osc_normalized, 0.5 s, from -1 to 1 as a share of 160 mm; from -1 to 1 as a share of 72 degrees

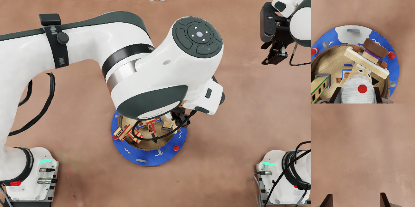R 391 -396 272, 0 0 -100, 99 -15 0, 65. L 160 -45 307, 0 1 -100, -92 -39 0, 46. Camera 0 1 849, 32 1 -95, 1 -100 0

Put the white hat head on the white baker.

[-0.001, 0.000, 0.006, 0.000, 0.000, 0.000, -0.49, 0.003, 0.001, -0.039, 0.000, 0.000, 0.000, 0.87]
